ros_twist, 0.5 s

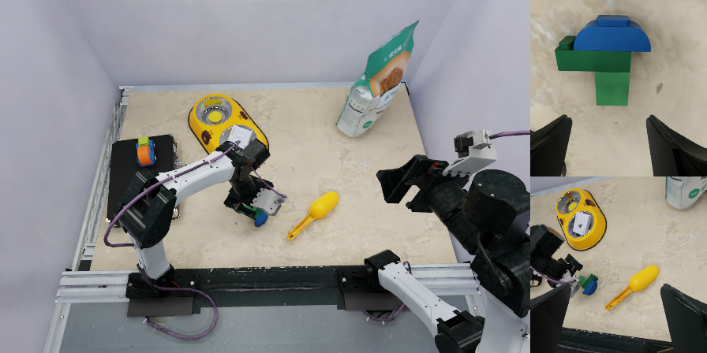R 126 -259 428, 91 22 -35, 9 -93 -35, 85. L 235 65 65, -14 -23 -96, -85 53 -1, 68. Camera -158 4 979, 46 0 -89, -2 -100 -1

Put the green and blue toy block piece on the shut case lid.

right_twist: {linear: {x: 0.000, y: 0.000, z: 0.000}, angular: {x: 0.00, y: 0.00, z: 0.00}}
right_gripper: {position: 0.085}
left_twist: {linear: {x: 0.002, y: -0.002, z: 0.000}, angular: {x: -0.01, y: 0.00, z: 0.00}}
left_gripper: {position: 0.068}
